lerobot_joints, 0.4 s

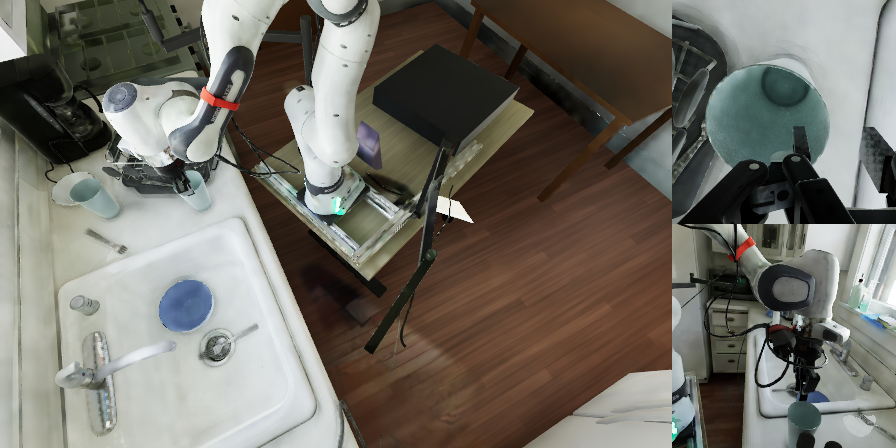R joints -13 -22 -17 -154 -19 134 3, 329 -214 161, -5 -12 -99, 30 94 -13, 38. Camera 408 464 904, -34 -34 -87, -71 71 0
{"j1.pos": -13.1, "j2.pos": -21.6, "j3.pos": -17.1, "j4.pos": -154.5, "j5.pos": -19.1, "j6.pos": 134.2, "j7.pos": 3.1, "grip.pos": 43}

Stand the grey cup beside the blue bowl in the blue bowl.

{"j1.pos": -13.6, "j2.pos": -18.5, "j3.pos": -17.5, "j4.pos": -155.9, "j5.pos": -19.9, "j6.pos": 139.0, "j7.pos": 3.9, "grip.pos": 32}
